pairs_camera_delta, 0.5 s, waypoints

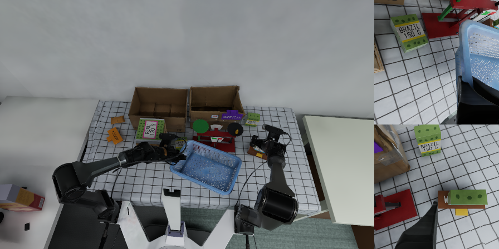R 378 96 990, 19 1 98, 93 33 -18, 95. L -28 144 924, 54 19 82, 83 5 -56, 5. Camera 1026, 2 -54 -84

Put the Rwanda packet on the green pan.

R: position x=+7 y=+7 z=+8 rotation rx=-1.3 ry=+0.2 rz=+0.8 grip=+1 | L: position x=+60 y=+26 z=+97 rotation rx=+13.0 ry=+4.3 rz=+10.6 grip=-5
